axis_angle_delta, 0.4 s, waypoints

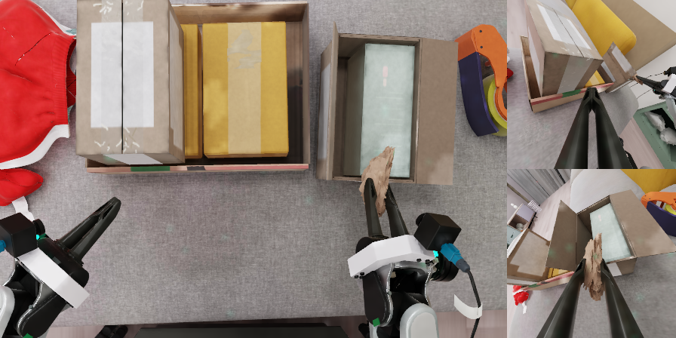R 292 -157 161, 86 13 -50, -10 -91 -41, 18. L 256 163 176, 74 -60 -31, -38 -74 55, 0. Camera 296 10 846, 2 -2 -100, 5 -100 2

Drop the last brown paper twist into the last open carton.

right position: 7.3 2.9 -0.3; rotation: 0.56 -0.32 0.77 7.3; gripper: 0.6
